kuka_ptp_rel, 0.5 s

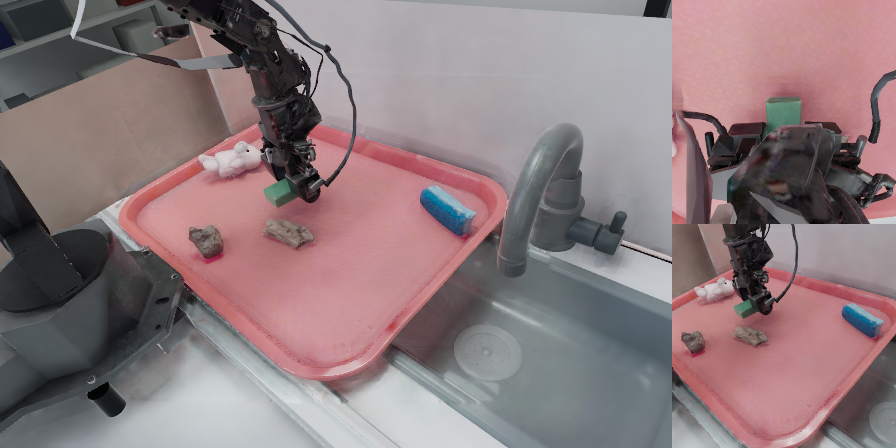R joints -2 3 42 -1 44 11, 242 -5 45, 0 0 -100, -20 -98 -1, 28. Camera 4 -359 316, 49 60 -64, 68 -72 -16

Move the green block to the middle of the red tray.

PTP_REL {A1 0.30, A2 3.21, A3 0.21, A4 0.46, A5 -3.74, A6 -1.32}
GRIP(0.1)
